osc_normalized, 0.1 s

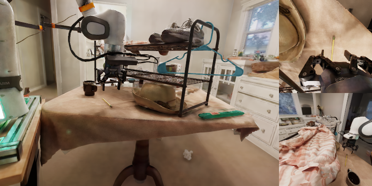R 405 28 87, 0 16 -99, -100 -5 -1, 77. Camera 201 -662 247, 46 86 -23, 89 -45 6

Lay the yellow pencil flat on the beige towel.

[0.001, 0.002, 0.025, 0.005, -0.004, -0.007, -1.00]
